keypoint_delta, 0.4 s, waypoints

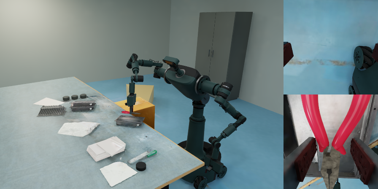R -86 743 1614, -3 99 -16, 18 17 97, 37. L 570 1230 1432, -10 99 -7, -59 -1 81, 86. Base. Camera 826, 0 34 94, 100 0 0

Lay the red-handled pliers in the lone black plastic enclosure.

R498519498507506536494493464 B500500500
